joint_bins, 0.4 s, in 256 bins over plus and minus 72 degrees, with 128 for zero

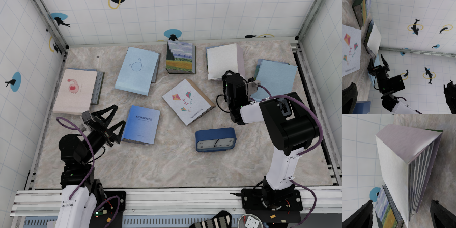R joints 21 107 44 38 20 88, 465 -205 82, 92 -5 -39, -39 -18 -90, 60. L joints 3 23 6 17 41 -97, 236 208 205, 80 -60 0, 7 9 99, 91. Camera -172 -7 943, 49 5 -87, 0 -100 -5

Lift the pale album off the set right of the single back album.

128 130 130 128 127 128 167 128 128 128 128 128 128 254
